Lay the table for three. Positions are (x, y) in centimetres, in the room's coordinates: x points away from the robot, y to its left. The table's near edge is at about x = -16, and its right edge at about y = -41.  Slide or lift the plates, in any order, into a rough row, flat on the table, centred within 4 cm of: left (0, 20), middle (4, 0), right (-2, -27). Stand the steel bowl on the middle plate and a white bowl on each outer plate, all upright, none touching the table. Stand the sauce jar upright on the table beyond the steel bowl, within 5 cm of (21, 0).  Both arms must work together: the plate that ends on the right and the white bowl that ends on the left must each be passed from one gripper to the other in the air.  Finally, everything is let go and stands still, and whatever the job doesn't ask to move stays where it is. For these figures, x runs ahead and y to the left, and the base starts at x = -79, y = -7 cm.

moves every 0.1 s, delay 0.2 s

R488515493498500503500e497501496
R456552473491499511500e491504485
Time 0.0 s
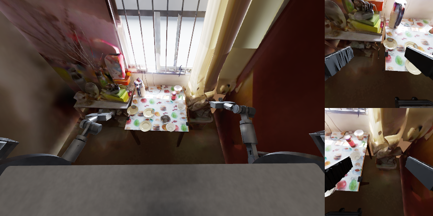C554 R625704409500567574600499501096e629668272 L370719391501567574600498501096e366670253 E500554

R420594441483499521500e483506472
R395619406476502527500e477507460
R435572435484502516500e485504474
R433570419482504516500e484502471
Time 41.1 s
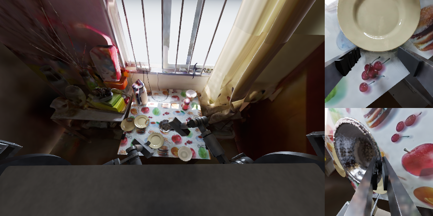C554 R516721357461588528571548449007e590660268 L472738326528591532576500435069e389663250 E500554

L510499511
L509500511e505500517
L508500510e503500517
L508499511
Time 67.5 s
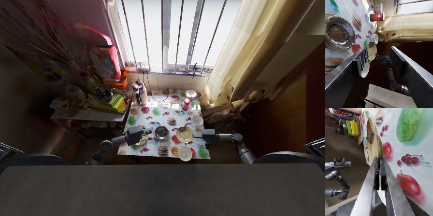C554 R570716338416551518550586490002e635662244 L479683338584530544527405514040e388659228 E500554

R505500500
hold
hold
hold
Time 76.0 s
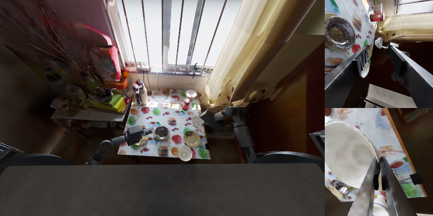C554 R582717356479596516579527445004e626664270 L479683338584530544527405514040e388659228 E500554

R481503448e496499452
R492501478e498499482
R498500496
hold
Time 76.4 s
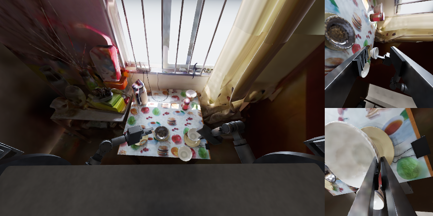C554 R574719334478596516578527444004e624665251 L480683338584530544527405514040e388659228 E500554

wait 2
R500506501
R500512502
R500514501
R500514501
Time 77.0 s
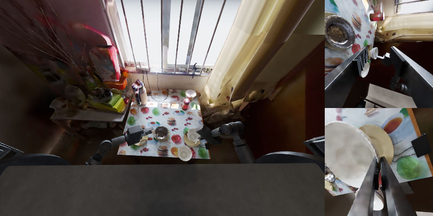C554 R577725334478596517578528444004e626668249 L482687337584530544527405514040e390663227 E500554

R499514501
R499510501
R500505500
R500504500
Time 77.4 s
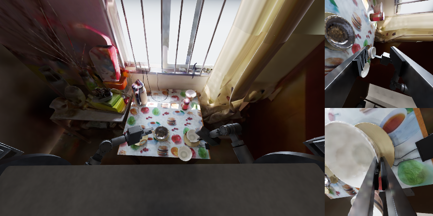C554 R577730335478596516578528444004e626668249 L482687337584530544527405514040e390663227 E500554

R500502500500500500527
R500500500500500500527
R500500500500500500513
hold
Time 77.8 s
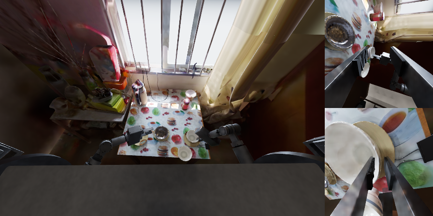C554 R576731335478596516578528444030e627668249 L482687337584530544527405514040e390663227 E500554

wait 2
R506477496500500500506
R511455492500500500506
R507471496
R502493501
